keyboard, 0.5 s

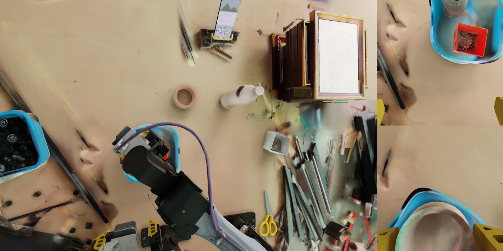R -29 532 -53, -40 83 39, 69 0 72, 60. L -42 455 -258, -4 89 46, 99 -2 13, 93. Camera 723, 23 97 0, 97 -23 0

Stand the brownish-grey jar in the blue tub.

R> d2 f4 s1 i2 j2 x41
